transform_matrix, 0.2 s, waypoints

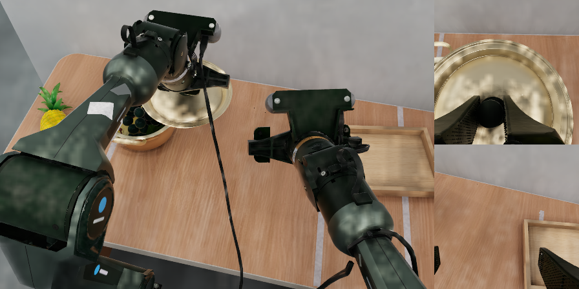R 284 -64 173, 70 18 -69, 26 -97 1, 94. L 352 141 180, 52 2 -86, 3 -100 -1, 22. Camera -130 -28 736, 54 13 -83, 22 -97 0
right matrix: 0.666 0.260 0.699 0.284 0.183 -0.966 0.184 -0.064 0.723 0.005 -0.691 0.173; gripper: 0.094
left matrix: 0.856 0.032 0.516 0.352 0.024 -0.999 0.021 0.141 0.516 -0.006 -0.856 0.180; gripper: 0.022

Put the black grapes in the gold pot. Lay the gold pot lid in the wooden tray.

right matrix: 0.631 0.062 0.774 0.249 0.045 -0.998 0.044 -0.130 0.775 0.007 -0.632 0.163; gripper: 0.099
left matrix: 0.850 -0.141 0.507 0.351 -0.123 -0.990 -0.069 0.065 0.512 -0.004 -0.859 0.170; gripper: 0.000
